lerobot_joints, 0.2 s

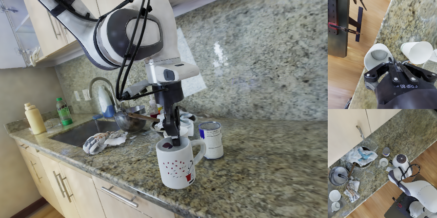R joints -17 2 -5 -140 3 143 50, 453 -178 300, 1 3 -100, 97 24 2, 7. Camera 89 -351 499, 86 45 -25, 42 -89 -18
{"j1.pos": -17.1, "j2.pos": 2.0, "j3.pos": -5.0, "j4.pos": -139.8, "j5.pos": 2.5, "j6.pos": 142.9, "j7.pos": 50.2, "grip.pos": 8}

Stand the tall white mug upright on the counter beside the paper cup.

{"j1.pos": -16.5, "j2.pos": 1.3, "j3.pos": -4.6, "j4.pos": -141.6, "j5.pos": 1.9, "j6.pos": 144.5, "j7.pos": 54.6, "grip.pos": 0}
